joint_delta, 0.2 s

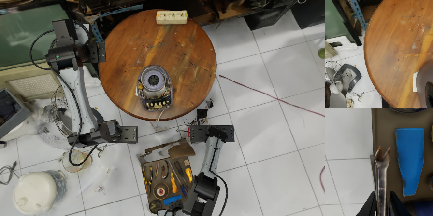R joints 156 144 83 -28 0 52, -372 -64 -155, -1 0 -100, 97 23 -1, 15. L joints 12 78 99 -83 6 10, 284 272 306, 48 0 -88, 0 -100 0, 98. Camera -89 2 1104, 19 0 -98, -1 -100 0

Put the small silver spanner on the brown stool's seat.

R499501495500499500496 L500500500500500500499
